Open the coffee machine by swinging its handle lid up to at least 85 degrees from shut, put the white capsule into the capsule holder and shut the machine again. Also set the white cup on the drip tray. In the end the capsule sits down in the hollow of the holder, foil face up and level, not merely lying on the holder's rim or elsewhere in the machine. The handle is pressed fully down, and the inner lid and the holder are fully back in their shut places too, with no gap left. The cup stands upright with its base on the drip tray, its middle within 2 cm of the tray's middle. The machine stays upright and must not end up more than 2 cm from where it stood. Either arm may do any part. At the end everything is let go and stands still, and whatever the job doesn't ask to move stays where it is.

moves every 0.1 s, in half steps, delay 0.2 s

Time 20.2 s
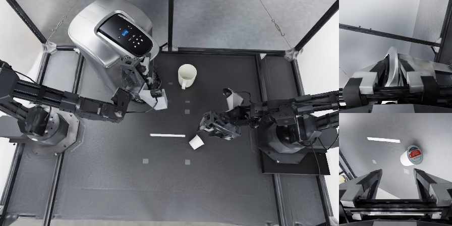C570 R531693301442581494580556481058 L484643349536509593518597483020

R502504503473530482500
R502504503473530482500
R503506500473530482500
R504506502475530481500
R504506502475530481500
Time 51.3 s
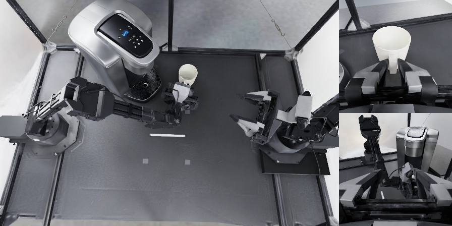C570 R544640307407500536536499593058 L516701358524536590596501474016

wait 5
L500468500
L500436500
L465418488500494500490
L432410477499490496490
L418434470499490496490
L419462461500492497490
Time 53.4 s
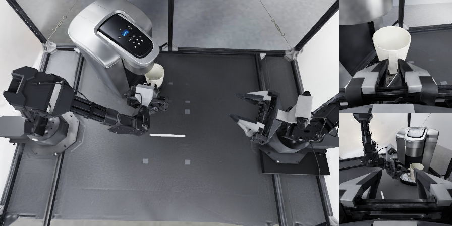C570 R544640307407500536536499593058 L481689350512536593599502487016

L478498493
L478500493
L479498495
L482498495
L484500494
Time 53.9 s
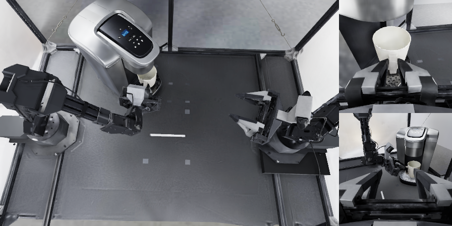C570 R544640307407500536536499593058 L474689350510536593599502489016

L484500494
L485500496500500500490
L488500494
L494498495
L498498494
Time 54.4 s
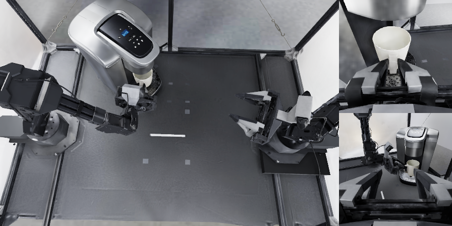C570 R544640307407500536536499593058 L470689351510536593599502489016

L500500493
L498500494
L500498493
L498500494
hold
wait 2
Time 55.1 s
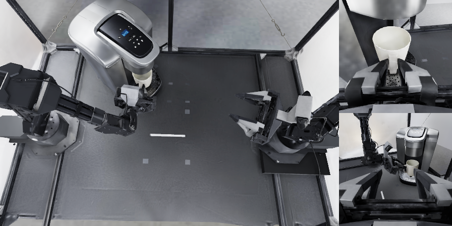C570 R544640307407500536536499593058 L470689350510536593599502488016

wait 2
L503506500
L504512502
L507516503
L507516503
L507518503
L507520503
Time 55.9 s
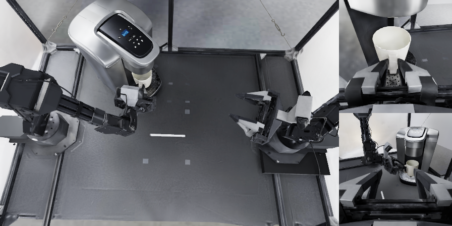C570 R544640307407500536536499593058 L470690350510536593599501489016

L507518503
L507512503
L507508503
L504508502
L504508502
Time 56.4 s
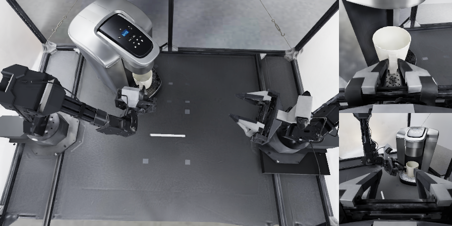C570 R544640307407500536536499593058 L470692350510536593599501489016

L504504502
L504502502
hold
hold
hold
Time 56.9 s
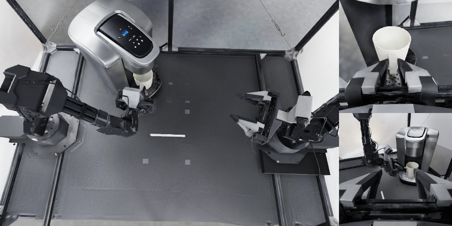C570 R544640307407500536536499593058 L470693350510536593599502488016

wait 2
L498502501500498500504
L502502499
L499504498500500500526
L500502500500500500526
L500502500500500500518
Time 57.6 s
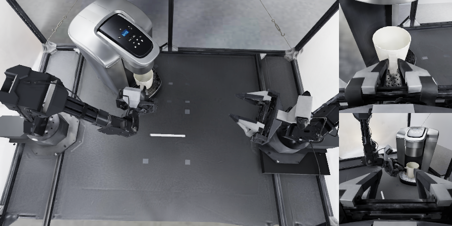C570 R544640307407500536536499593058 L471693350510536593599502489020

hold
hold
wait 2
L496488476
L494476453
L493466434
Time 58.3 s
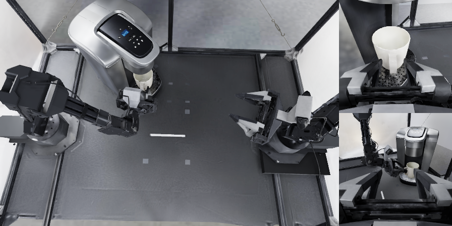C570 R544640307407500536536499593058 L470693350510535593599501489041

L496462432
L496466442
L495472455
L496478466
L499480471
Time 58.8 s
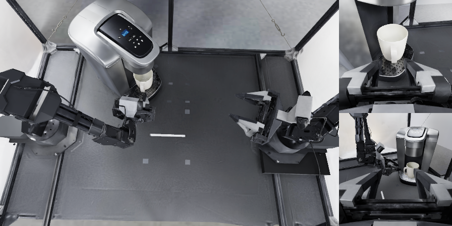C570 R544640307407500536536499593058 L469688339509535593599502489041

L500480476
L500482476
L498482477
L501484477
L499484478
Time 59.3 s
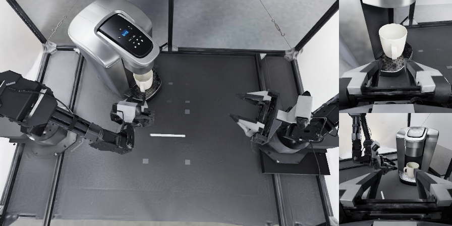C570 R544640307407500536536499593058 L468686334509535593599502490041

L501484480
L500486483
L502488489
L501492492
L503490493
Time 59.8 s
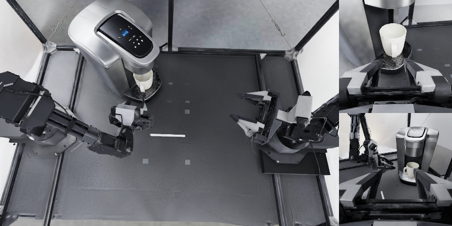C570 R544640307407500536536499593058 L468684332509535593599502490041

L501490494
L503492493
L503494493
L500496497
hold
hold
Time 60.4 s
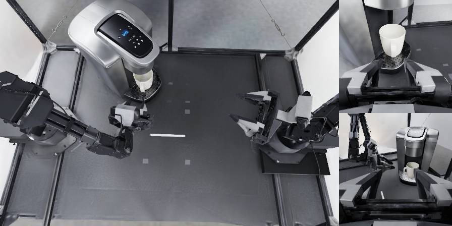C570 R544640307407500536536499593058 L468684331510535593599502489041

hold
hold
hold
hold
hold
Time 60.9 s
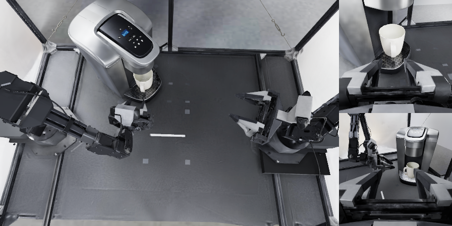C570 R544640307407500536536499593058 L468683331510535593599501489041

hold
hold
hold
hold
hold
